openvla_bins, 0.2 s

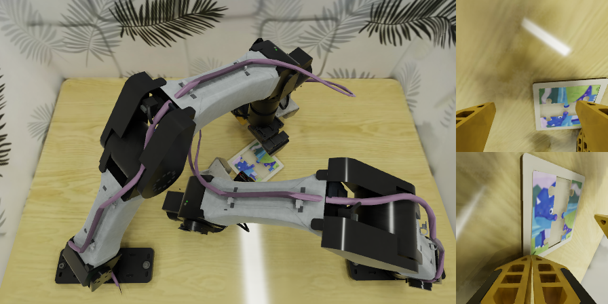R 56 86 632, 43 -15 89, 56 -73 -40, 0. L 70 -43 655, -1 40 92, 61 73 -31, 90. Camera 633, 1 -37 -93

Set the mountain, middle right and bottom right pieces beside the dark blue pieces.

128 128 128 128 128 128 0 133 140 127 129 127 128 244
